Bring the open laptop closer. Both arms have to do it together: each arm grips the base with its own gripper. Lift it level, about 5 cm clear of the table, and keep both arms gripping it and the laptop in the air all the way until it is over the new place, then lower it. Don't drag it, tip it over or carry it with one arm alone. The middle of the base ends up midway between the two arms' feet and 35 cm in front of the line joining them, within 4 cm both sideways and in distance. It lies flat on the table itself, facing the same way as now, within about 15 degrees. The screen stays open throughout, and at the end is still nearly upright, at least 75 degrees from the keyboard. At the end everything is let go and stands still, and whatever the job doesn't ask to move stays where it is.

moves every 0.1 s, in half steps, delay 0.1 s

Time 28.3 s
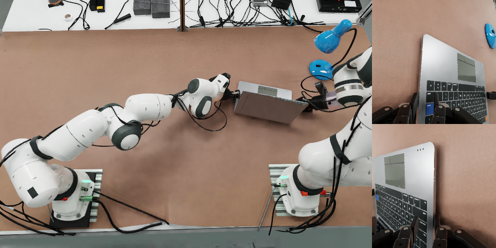C567 R637774391431570516569571484028e642622341 L569773407572565523569429485028e431697333

R487512487 L497512480
R487512487 L497512480
R487512487 L497512480
R487512487 L497512480
R487512487 L497512480
R487512487 L497512480
R487512487 L497512480
R487512487498498500493 L497512482496504502493
R487514487498498500493 L497512482496504502493
R489514487498498500486 L499514482496504502486
R484510489500496500492 L503508480496504502493
R482510489500496500479 L505508482496504502479
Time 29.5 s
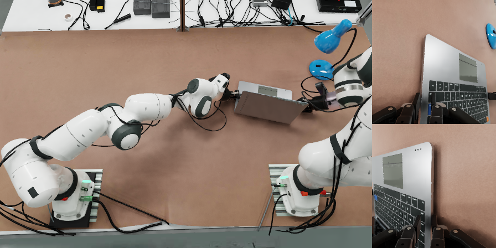C567 R638775391432571516569570484017e642622341 L568773407572566523569429486017e431697333

R478506491500496502485 L509504480498504500486
R478494491498496502486 L509492480498504500486
R476480489498496502489 L509478476498504500489
R477460487498496502489 L509458476498504500489
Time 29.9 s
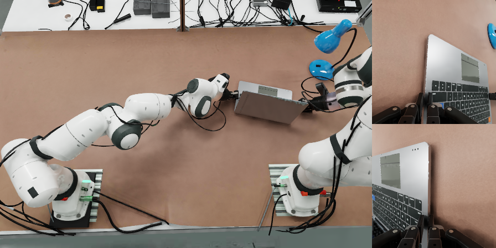C567 R639775390432571516570570484011e642622341 L568774408571566523570430486011e431697333

R477442485498496502489 L509440474498504500489
R477420485 L511420474
R477402485 L511404478
R475396487 L509400482
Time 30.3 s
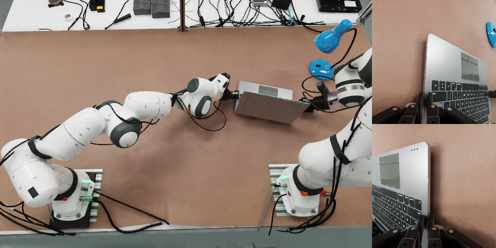C567 R639773390432572516570570485011e642621339 L568771406571567522570430485011e431692334

R473398485 L507402484
R471416485 L507420484
R471434483 L505438482
R471452483 L507456482
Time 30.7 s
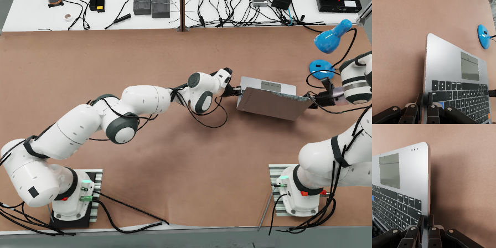C567 R640762391432572516570570486011e640615332 L568760406571567523570431484011e430683335

R471464485 L507468482
R473470485 L507474484
R473470487 L509474484
R472470489 L509474484
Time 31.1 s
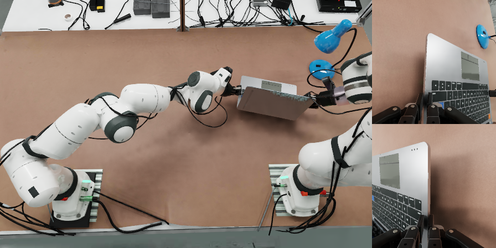C567 R639761390432572516570570486011e640614330 L568760406571567522570431484011e430681335

R472470489 L509474486
R472470489 L509474486
R474470491 L509474488
R474472491 L509476488
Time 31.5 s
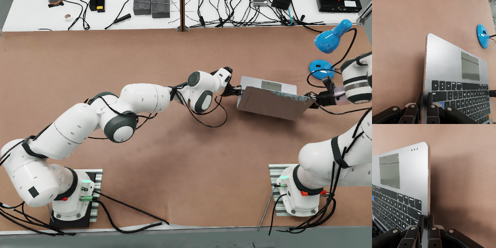C567 R639761390432572516570570485011e639614329 L568759406571567522571431484011e430681335

R474472491 L511476488
R474474493 L511476488
R474474493 L510476490
R462474490 L499476488
R452474488 L487476485
R423474483 L459478480
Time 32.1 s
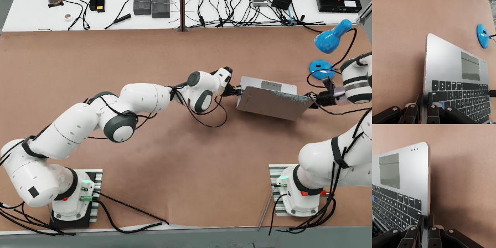C567 R639761389432572516570570485011e639614329 L567759405571567522571431484011e429679336

R399474478 L435476477
R399474480 L435476477
R387474477 L423472475
R381474475 L417470470
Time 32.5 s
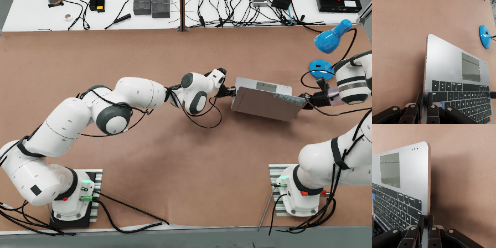C567 R631761388432572514570570484011e637612327 L559760405571567522570431485011e425672339

R375474473 L411470468
R397474476 L433470469
R397474476 L431470469
R395474477 L431468469
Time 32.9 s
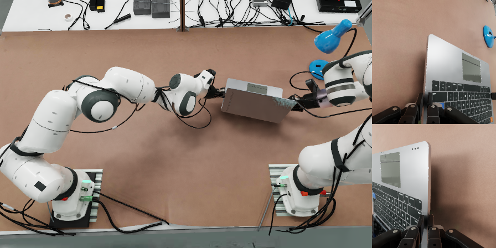C567 R618761385432572514570570484011e632610324 L546761403570567522571431485011e416663345

R387476477 L423468469
R407476482 L441468473
R403476480 L439466471
R401474480 L437466473
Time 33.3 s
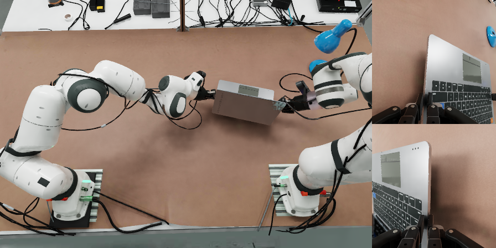C567 R606761382432572514570570484011e629609322 L534761400570568522571431486011e407657349

R391476479 L427466473
R411474482 L445464476500504496490
R407474482 L443464476500504494490
R405474482 L441462475502504494490
